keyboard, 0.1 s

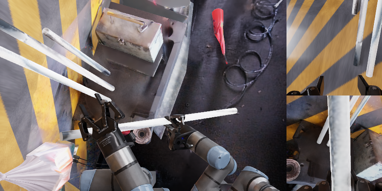R -54 1247 87, -63 61 48, 21 -45 86, 32. L -261 809 117, -51 3 86, -84 20 -50, 57. Camera 2526, -12 98 16, 99 13 0

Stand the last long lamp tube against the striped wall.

R> x32
